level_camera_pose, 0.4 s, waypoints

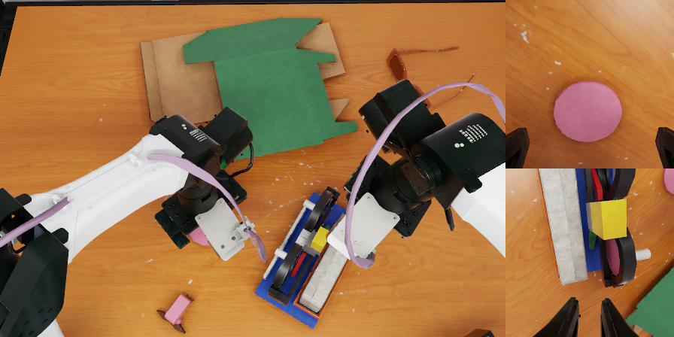R 140 669 222, -26 96 6, -76 -24 60, 18. L -92 792 244, 2 99 -10, -77 -5 -64, 89. Camera 850, -2 92 40, 100 2 0
R535667306474596506424476560018 L477698311502599490423495436089

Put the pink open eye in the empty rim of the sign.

R535667305474596506424476560018 L476695313500600500423500436090
